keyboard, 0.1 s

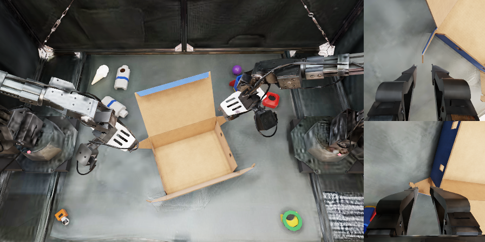R 144 722 362, -17 98 -8, -85 -19 -50, 17. L -179 721 269, 18 98 -4, 80 -16 -58, 20. Camera 828, -2 90 43, 100 2 0

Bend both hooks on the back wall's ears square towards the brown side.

R> d3 w2 q4
